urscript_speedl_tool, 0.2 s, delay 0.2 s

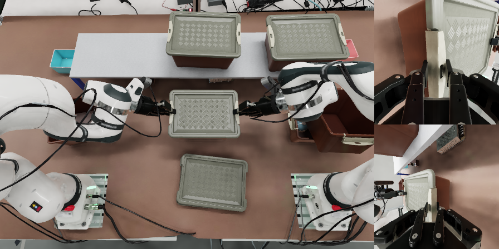R 190 881 352, -74 67 6, 67 74 -1, 27. L -89 878 355, 74 67 4, 67 -75 -1, 27. Camera 1036, -2 95 32, 100 3 0

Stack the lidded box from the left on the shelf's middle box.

speedl(in_tool([0.000, -0.002, -0.001, 0.00, 0.00, 0.00]), a=5) # right
rq_move(254) # right
speedl(in_tool([0.000, 0.000, 0.000, 0.00, 0.00, 0.00]), a=5) # left
rq_move(255) # left
